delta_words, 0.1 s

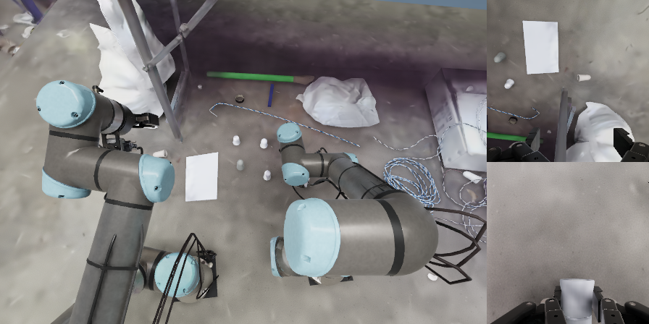R 219 968 424, 30 94 -13, -41 0 -91, 38. L -312 579 429, -6 87 50, -100 -1 -10, 88. Camera 1007, -2 88 47, 100 2 0

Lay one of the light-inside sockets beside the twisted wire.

R right 30 up 43 away 48 tipaway 1 cw 15 close 38
